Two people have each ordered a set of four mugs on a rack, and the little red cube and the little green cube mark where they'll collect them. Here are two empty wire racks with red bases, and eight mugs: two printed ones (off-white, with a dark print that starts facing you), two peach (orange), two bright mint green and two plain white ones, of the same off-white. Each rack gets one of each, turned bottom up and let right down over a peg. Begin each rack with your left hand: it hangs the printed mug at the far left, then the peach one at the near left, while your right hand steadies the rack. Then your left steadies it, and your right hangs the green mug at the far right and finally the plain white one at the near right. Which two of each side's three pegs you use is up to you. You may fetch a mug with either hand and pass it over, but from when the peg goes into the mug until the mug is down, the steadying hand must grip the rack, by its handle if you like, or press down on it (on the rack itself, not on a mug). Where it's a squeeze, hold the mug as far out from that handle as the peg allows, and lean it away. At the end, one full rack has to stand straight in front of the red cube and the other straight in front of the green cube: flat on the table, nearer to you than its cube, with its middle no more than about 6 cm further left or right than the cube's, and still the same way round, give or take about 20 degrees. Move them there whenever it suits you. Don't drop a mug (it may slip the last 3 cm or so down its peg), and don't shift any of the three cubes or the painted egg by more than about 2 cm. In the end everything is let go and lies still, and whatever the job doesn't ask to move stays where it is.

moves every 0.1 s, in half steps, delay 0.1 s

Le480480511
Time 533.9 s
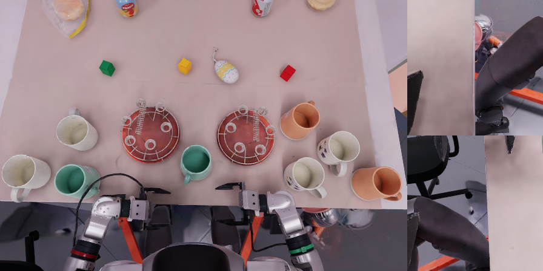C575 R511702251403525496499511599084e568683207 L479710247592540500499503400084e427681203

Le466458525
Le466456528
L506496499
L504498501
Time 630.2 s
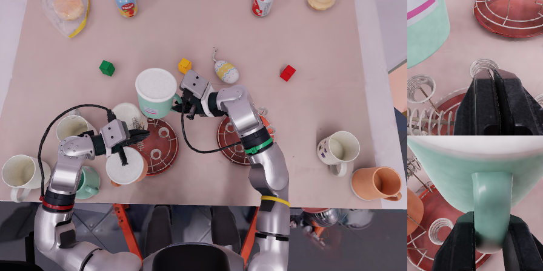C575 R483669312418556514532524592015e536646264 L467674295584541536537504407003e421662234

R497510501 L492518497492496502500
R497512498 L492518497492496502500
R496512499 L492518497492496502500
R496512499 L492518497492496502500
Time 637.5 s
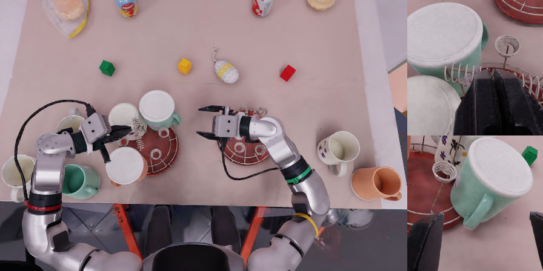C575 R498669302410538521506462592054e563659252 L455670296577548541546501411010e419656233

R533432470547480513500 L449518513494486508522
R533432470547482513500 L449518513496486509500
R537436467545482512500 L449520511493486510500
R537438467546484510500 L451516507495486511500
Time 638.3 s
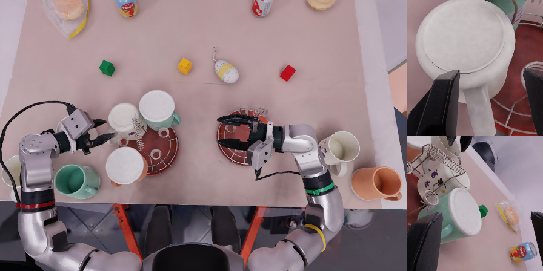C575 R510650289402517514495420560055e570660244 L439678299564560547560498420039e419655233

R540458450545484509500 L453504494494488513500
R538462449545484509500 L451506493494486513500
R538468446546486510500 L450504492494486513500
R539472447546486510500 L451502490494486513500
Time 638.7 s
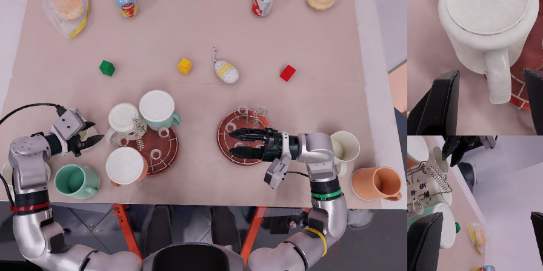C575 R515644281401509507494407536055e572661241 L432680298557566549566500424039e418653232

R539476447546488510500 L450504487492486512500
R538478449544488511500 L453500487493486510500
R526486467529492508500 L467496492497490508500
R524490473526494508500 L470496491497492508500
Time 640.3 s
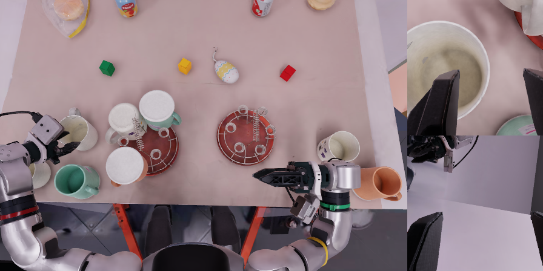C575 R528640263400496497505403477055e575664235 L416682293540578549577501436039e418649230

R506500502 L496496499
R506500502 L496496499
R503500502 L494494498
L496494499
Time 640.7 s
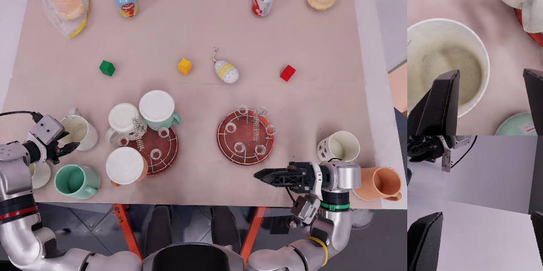C575 R528640263400495497506403477055e575664235 L416682293539578548576501436039e418648230

L499496502
hold
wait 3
L502512504
L507524507499502502500
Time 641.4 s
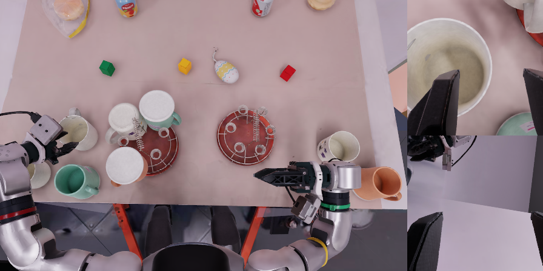C575 R529640263400495498506403477055e575664234 L415681293539578549577502436039e418648229

L512540511498504503500
L516552511495506504500
L514554512496504502500
L511548512
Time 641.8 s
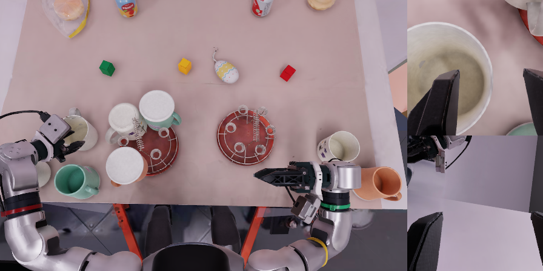C575 R529640263400495498506403477055e575664234 L418687295540578548575502434039e418650231

L508540510
L504526505
L504524505
L504524505
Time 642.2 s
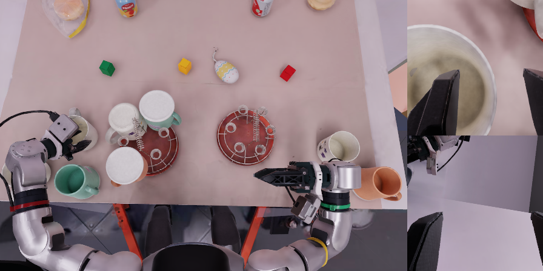C575 R529640263400495498506403477055e575664234 L419693297540579548575502434039e419653233

L507524505
L505520503
L505520503
L505522503
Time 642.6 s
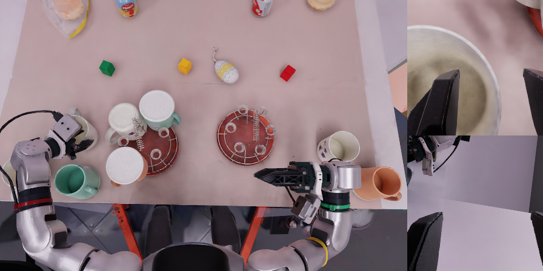C575 R529640263400495498506403477055e575664234 L420695298539579548575502434039e419655234

L505522503
L504514501499502502461
L503510499499502502461
L501506498499502502476
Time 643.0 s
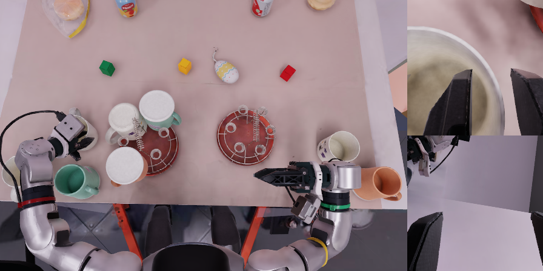C575 R529640263400495498506403477055e575664234 L421698299539579548575502434023e420656235

L505508496497502501492
L505506496497502501492
L505506496497502501492
L505506496
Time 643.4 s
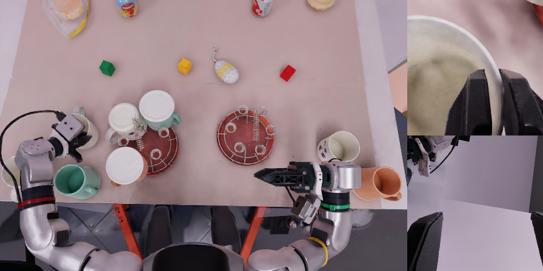C575 R529640263400495498506403477055e575664234 L420698299538579548575504434009e420656234

L504506498
L504506498
L504506498
L504506498
L504504498
L504504498
L502506497
L503480499
L502456504496498499492
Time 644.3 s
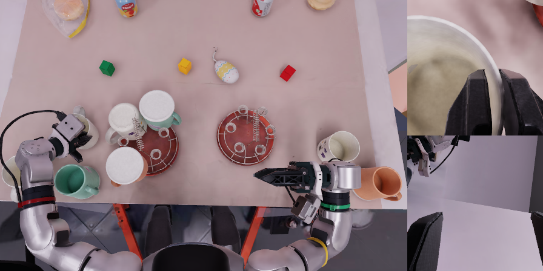C575 R529640263400495498506403477055e575664234 L420698299538579547575503434009e420656235

L504430512502496497492
L496410524513492495492
R498500499498500499500 L496408524517492493492
R497500501 L504406529522490486492
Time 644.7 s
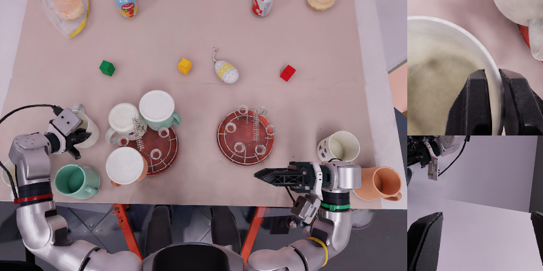C575 R529640263400495498506403478055e575664234 L423689300541579546576499435009e420652236

R496500499497500501500 L506404533525486481492
R496500499 L509412533525488478492
R496500499496498502500 L510408531526488477492
R494500501 L513404531527490475492
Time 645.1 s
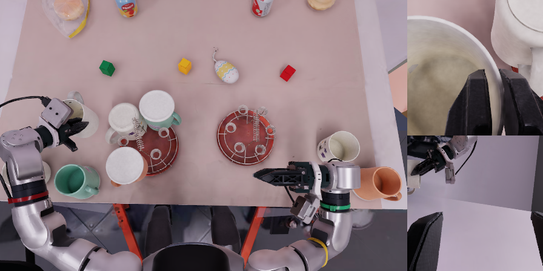C575 R528640263400495498505402479055e575664234 L425677304546569555579495439009e421649237

R493500500494496501500 L515414527525492478492
R492502502494496501500 L521414522524496475492
R490502500494498501500 L532412517523498470492
R493502500 L529422515521500473492
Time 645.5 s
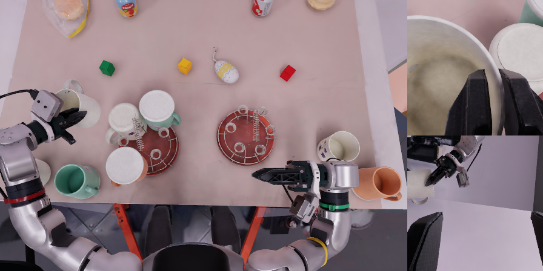C575 R527640263400495497506402482055e574665234 L428666307553556563581489442009e421648238

R493502500494498501500 L537424506519506472492
R492500502494498501500 L548422501518512466492
R492500502 L539434500515510474492
R492502502494498501500 L548434494514514473492
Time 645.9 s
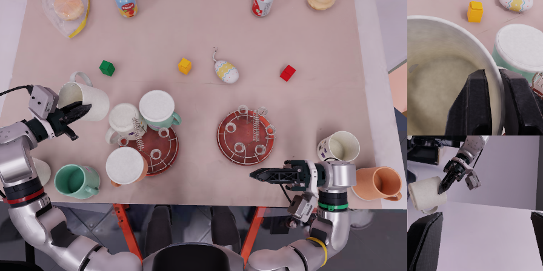C575 R526641264400495497506401484055e574665235 L435657308564542564576478439009e422647239

R489502502493496503500 L555434487513518470492
R486504503492496502500 L570430476512526465492
R485506504492498502500 L572434470510528465492
R485506504492498502500 L568440462507530466492
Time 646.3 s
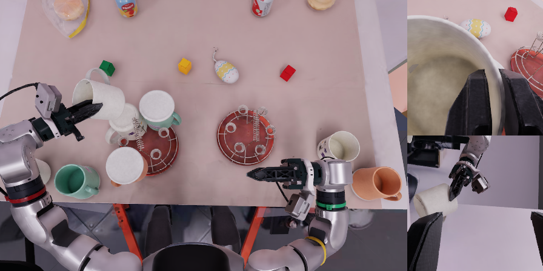C575 R525641264400494496506401488055e574666235 L445650305577528557564466431008e422648240

R485508504491498503500 L567442459507532466492
R485508504491498503500 L562446453506532467492
R485510504490498500500 L563448448504534469492
R482512505490498500500 L558454445502534470492
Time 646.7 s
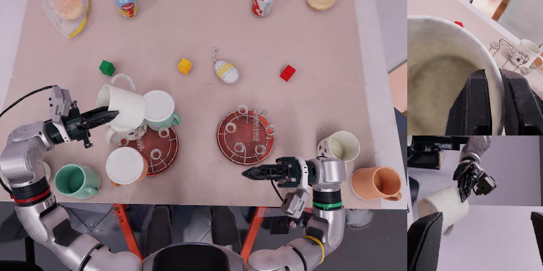C575 R522642265400493496508401493055e573668235 L456645299590513541543454422008e422650240

R482514505490498500500 L556456444500536468492
R482518502492496502500 L552462443499536470492
R483520500492496502500 L549466444496536471492
R484522499492496502500 L544472443495534472492
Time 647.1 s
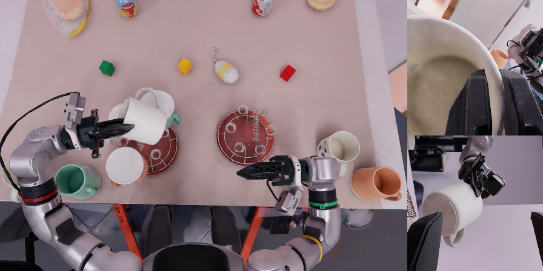C575 R520645266400492496508400499055e572669236 L466642290598499522517444419008e423654240

R484522499492498502500 L543474442492534473492
R482520497492498502500 L538478441492534473492
R482520497492496502500 L535478442491534472492
R482518497492496502500 L531482441489532473492
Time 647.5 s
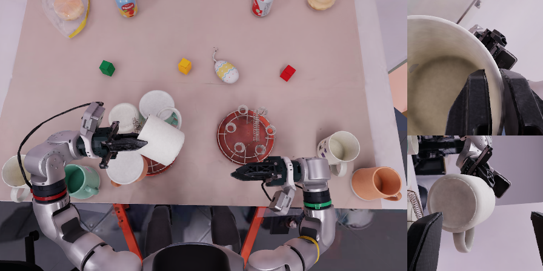C575 R517648266400492495508400503055e571672235 L473641281599487505495436423008e424658241

R482520497491496503500 L528484442489532473492
R483520496492498502500e486526495 L524488444491530474492
R486516495493498503500 L519488452492526477492
R488512496 L513486460494522481492
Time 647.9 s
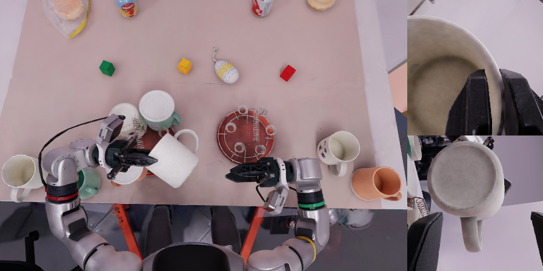C575 R515652266401490495510401509055e569675235 L479642271595471487470430435008e425665240

R492506497 L505484475497514486492
R492506497499498502500 L505486479499510487492
R495504497 L505490479498510489492
R493506495497498501500 L505490479499510487492
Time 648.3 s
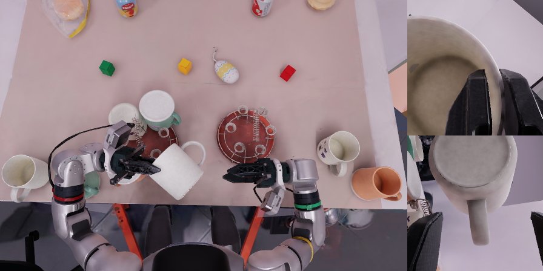C575 R513653266401490495510401511055e568677234 L480643267591464481460429442008e426668240

R492506497 L504488481499510487492
R492504497496498502500 L503490482498510489492
R492504497 L503488482498508489492
R493504495 L503490482500508490492
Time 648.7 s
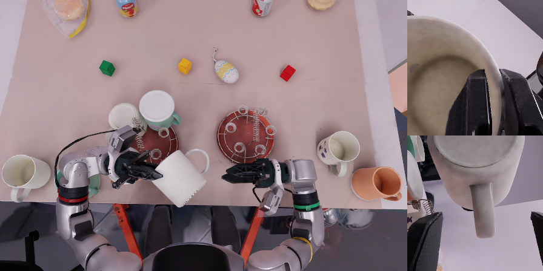C575 R513654266401490495509401512055e567678234 L481643264589460477454429446008e427671239

R493504495 L501488488501506491492
R495502497 L499486494502504494492
R496500495 L498486496502502494492
R496500495 L498486496503500495492
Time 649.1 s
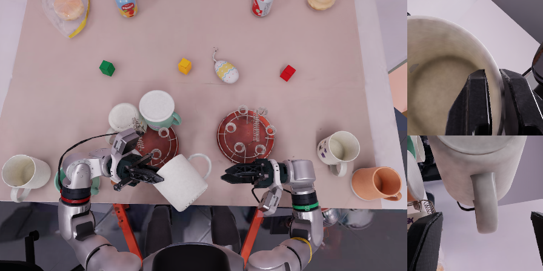C575 R513655266401489495510401513055e567679234 L482644262587458475451429449008e428672238

R496500495 L497486498505500493492
R497500498 L497486498505500493492
L496488499503500495492
L498490499
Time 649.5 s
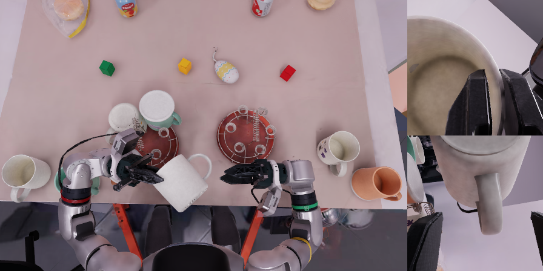C575 R512655265401489494510401513055e567679234 L482643262586456475450430449008e428672238

L500494500
hold
hold
hold
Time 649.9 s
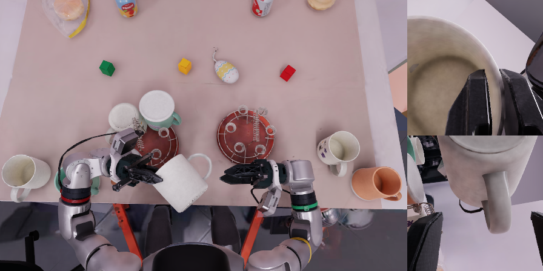C575 R512655265401489494510401513055e566679234 L482642262586455474449431448008e428672239

hold
R488494506503502495500
R474488513508502491500
R462484520512502486500
R462486520512504486500
R466492518508504488500
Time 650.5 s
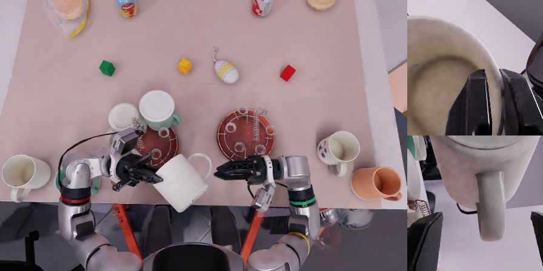C575 R507652267400494494505400507055e565678238 L482642262586456474449431448008e428672239

R469498513503502492500
R474500509
R478502507
R482502505
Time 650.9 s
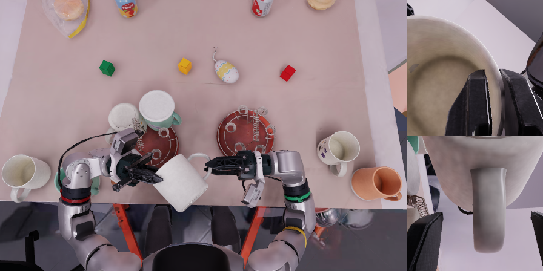C575 R502652269400499495501400504055e563677242 L482642262586456474449431448008e428672239

R483500503
R483500503
R483500503
R488500504
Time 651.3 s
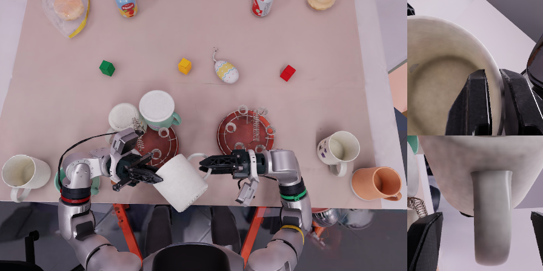C575 R499652270400499495501400504055e561678243 L482642262586456474449431448008e428672239

R493498503500500500460
R497498501500500500460
R499498502499500502460
R500500500499500502480
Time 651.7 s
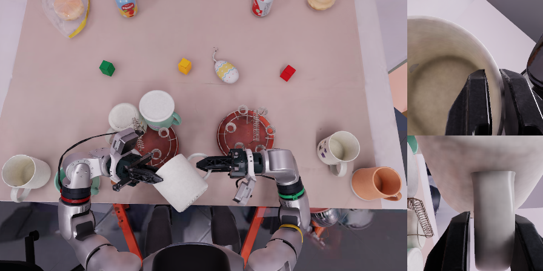C575 R498652270400499495501400504019e560678244 L482642262586456474449431448008e428672239

R500500500500500500483
R500500500500500500483
R500500500500500500483
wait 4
L500500500500500500532
L500500500500500500532
L500502500499500502523
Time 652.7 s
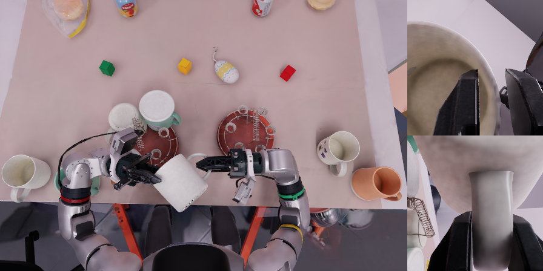C575 R498652270400500495500400504018e560678244 L482641262586455474449432448026e428672239

R500494500 L500504500
R500494500
R500494500
R500496500
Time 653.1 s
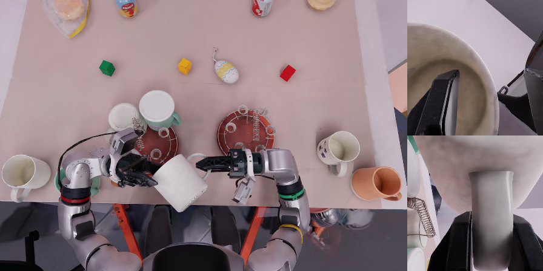C575 R498652270400500495500400504018e560678244 L482641262586455474449432448039e428671239

R501496498
hold
R512498489 L491504506
R521498480 L483508510
